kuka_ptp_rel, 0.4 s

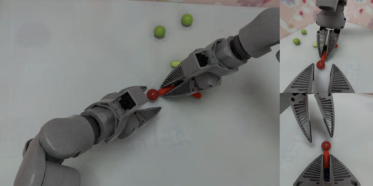R joints 0 -40 -67 -82 7 -14 69, 478 -35 27, -13 51 -85, 97 25 0, 17. L joints 55 32 17 -128 5 56 -49, 444 23 60, 35 -61 -71, -87 -50 -1, 55. Camera 285 132 799, 23 -11 -97, -8 -99 9

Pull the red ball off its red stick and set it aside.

R: PTP_REL {A1 4.04, A2 -1.14, A3 -6.30, A4 1.94, A5 3.04, A6 6.06, A7 -0.21}
R: GRIP(0.0)
L: PTP_REL {A1 -4.88, A2 3.98, A3 1.82, A4 4.23, A5 -1.24, A6 -4.52, A7 -6.00}
L: GRIP(56.4)
